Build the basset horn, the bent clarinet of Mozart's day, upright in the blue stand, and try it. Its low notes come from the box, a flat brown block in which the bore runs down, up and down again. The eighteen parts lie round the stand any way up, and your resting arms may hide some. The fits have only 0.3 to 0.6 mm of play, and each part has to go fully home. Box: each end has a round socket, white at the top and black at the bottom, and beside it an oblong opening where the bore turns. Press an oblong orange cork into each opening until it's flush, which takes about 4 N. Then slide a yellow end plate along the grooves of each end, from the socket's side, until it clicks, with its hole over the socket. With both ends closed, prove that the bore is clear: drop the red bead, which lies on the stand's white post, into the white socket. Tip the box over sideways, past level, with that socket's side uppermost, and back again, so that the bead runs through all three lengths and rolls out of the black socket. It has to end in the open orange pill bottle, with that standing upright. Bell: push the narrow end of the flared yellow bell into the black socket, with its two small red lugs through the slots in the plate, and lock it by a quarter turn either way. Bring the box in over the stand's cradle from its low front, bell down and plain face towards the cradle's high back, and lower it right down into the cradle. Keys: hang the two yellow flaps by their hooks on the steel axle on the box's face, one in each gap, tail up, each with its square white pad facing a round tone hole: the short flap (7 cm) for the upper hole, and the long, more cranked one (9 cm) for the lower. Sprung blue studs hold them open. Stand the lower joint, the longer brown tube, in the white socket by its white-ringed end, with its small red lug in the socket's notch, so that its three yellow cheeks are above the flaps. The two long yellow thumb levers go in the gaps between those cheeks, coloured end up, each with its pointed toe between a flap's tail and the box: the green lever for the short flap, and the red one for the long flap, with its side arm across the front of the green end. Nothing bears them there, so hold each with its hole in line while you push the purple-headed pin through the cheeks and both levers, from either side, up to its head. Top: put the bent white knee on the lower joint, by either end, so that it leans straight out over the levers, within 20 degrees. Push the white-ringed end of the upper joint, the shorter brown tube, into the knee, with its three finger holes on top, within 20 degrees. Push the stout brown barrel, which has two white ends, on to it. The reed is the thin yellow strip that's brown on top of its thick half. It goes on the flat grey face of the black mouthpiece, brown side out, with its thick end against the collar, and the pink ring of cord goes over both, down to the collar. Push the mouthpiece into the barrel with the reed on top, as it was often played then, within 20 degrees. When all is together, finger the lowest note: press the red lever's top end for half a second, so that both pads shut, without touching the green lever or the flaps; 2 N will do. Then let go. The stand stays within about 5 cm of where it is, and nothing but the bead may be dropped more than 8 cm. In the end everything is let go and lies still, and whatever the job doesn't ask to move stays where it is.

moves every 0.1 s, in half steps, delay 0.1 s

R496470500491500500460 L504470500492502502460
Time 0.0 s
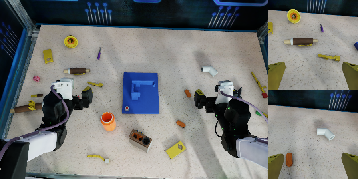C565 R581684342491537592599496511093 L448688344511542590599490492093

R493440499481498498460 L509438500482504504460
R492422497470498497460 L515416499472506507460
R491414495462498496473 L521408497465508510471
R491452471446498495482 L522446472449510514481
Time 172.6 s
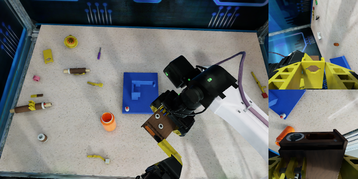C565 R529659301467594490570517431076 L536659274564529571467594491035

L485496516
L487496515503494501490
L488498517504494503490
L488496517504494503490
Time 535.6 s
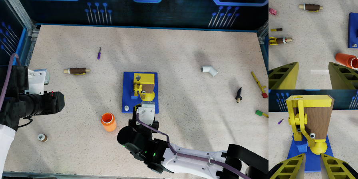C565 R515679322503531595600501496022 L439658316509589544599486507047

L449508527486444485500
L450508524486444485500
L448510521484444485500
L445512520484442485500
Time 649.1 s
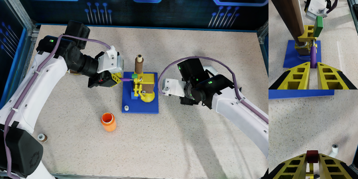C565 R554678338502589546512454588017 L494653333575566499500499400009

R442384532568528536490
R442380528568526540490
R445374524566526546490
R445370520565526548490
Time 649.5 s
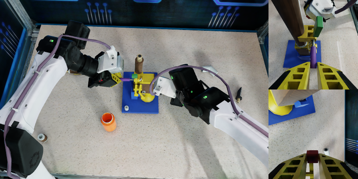C565 R545671339496576564523438575017 L494653333575566499500499400009

R447366514564526554490
R449364509563526556490
R454362502558526561490
R457360498557526563490
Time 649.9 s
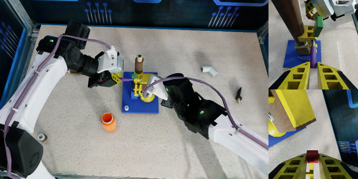C565 R536663337488561578538430561017 L494653333575566499500499400009

R462360494554524567490
R465360488552522571490
R470362483548522572490
R473362480547522575490
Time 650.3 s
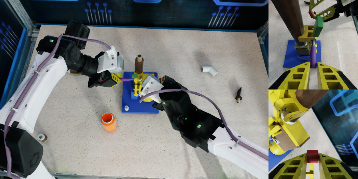C565 R528655334481545587555431548017 L494653333575566499500499400009

R475364476544520577490
R481368474543518579490
R484372472539518581490
R485376469538518584490
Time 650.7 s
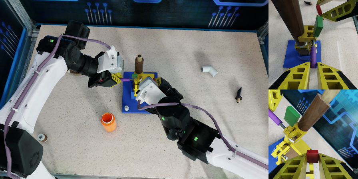C565 R522648330475529592571441538017 L494653333575566499500499400009

R485382469534516586490
R487388468531514587490
R488402470528512586490
R486416471524512586490
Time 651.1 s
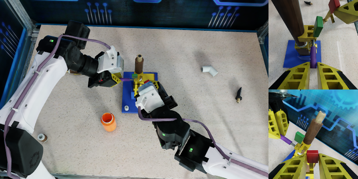C565 R516641325471512595586459531017 L494653333575566499500499400009

R488430479520510583490
R491438486517508581490
R503438501514510566490
R511438510514510551490
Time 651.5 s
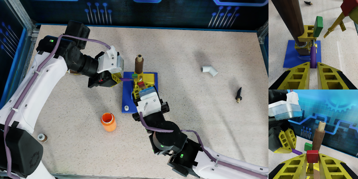C565 R511638323470499595594481529017 L494653333575566499500499400009

R517440512510508540490
R516440515509508533490
R515442517510508531490
R514442520509506529490
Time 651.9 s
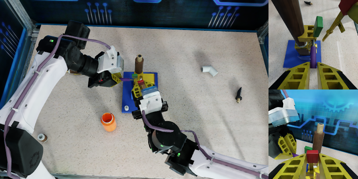C565 R511638324472496596595488528017 L494653333575566499500499400009

R510440520511506528490
R508434512511504528490
R503434505511502528490
R501432502511502528490
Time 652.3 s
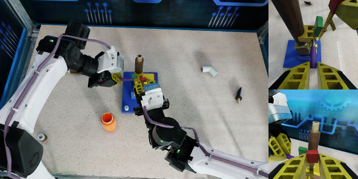C565 R512639327474496597596489525017 L494653333575566499500499400009

R501432502511502528490
R501434502511502528490
R501436502510502526490
R503444501511502523490
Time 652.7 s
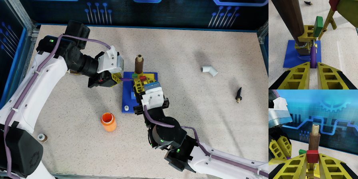C565 R512636327475494597596492525017 L494653333575566499500499400009

R504462498508502516490
R505480497504502509490
R504492498
R502496499
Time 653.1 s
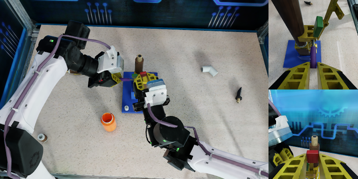C565 R512631327475489596597499525017 L494653333575566499500499400009

hold
hold
hold
hold
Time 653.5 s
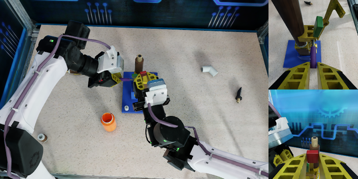C565 R512630327475488596597499525017 L494653333575566499500499400009

L496502502502502499492
L493504503499504498492
L493504503
L492504502
L491504500
L491502500
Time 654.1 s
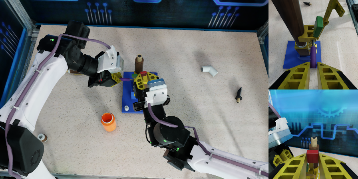C565 R512631327476488596597499524017 L494653334575566498499499400009

L494502501
L494502501
L494502501
L496502500
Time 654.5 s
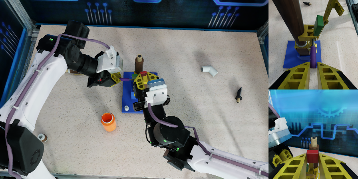C565 R512631327476488596597499524017 L493653334575566498498499400009

hold
hold
hold
R496502502500506500490
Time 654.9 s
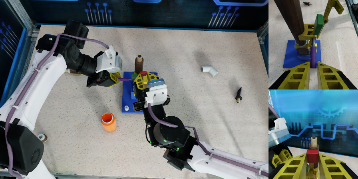C565 R512630327476488596597499524017 L493653334576565498498498400009

R492502506502512499490
R494502510501512497490
R494510510500508496490
R499512507
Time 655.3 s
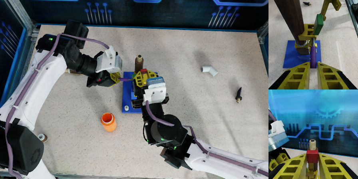C565 R512629329480488597598500520017 L493653334576565497498498400009

R499508507
R501508506
R501508506
R499510503502504499490
R498510501500506500490
R496510502500514500490
R498510505500522500490
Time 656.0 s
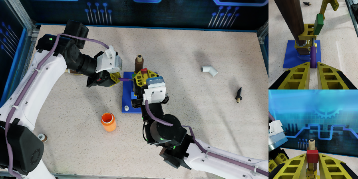C565 R512629329482487598598500518017 L493653333576565497498498400009

R498510505500526500490
R499510503499524503490
R500508500499516503490
R500506500501510502490
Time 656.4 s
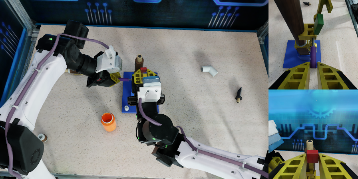C565 R512630330493488599600500507017 L493653333576565497498498400009

R497508499
R496512500
R496514500
R496514500
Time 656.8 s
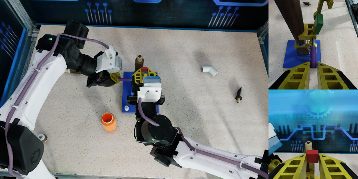C565 R513629330496487599600502504017 L493653333576565497498498400009

R496512500
R496510500
R497506499
hold
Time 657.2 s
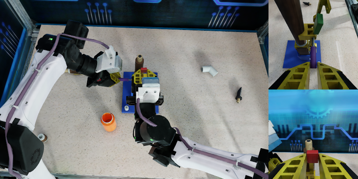C565 R512630330497487599600501503017 L493653333576565497498498400009

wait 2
R499504498504502500490
R499504498507504501490
R500508496510506502490
R504506494512506501490
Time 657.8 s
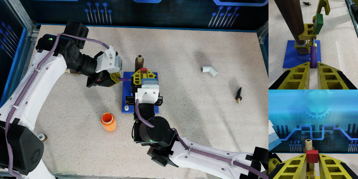C565 R512631330499485599600501501017 L493653333576565497498498400009

R504502494510504502490
R504504494507500501490
R504508494
R503514496
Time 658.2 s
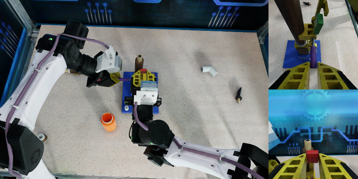C565 R512631330502481598600503498017 L493653333576565497498498400009

R499518498
R497520499
R497520499497498495490
R497520499497498495490
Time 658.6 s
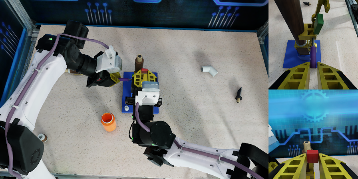C565 R513630330503479598600505498017 L493653333576565497498498400009

R497520499497498495490
R497518499497498495490
R497512499
R500506500
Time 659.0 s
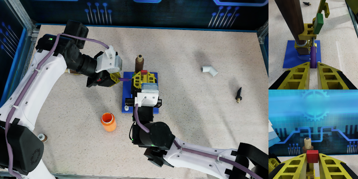C565 R513632329502480598600503499017 L493653333576565497498498400009

hold
hold
hold
hold
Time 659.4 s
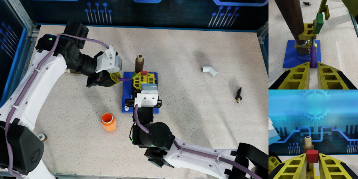C565 R512633329501480598600502499017 L493653333576565497498498400009

hold
R501502506
R503506510497498499490
R502508513493498499490
R498510514490498498490
R498506514488498499490
R500500513491498500490
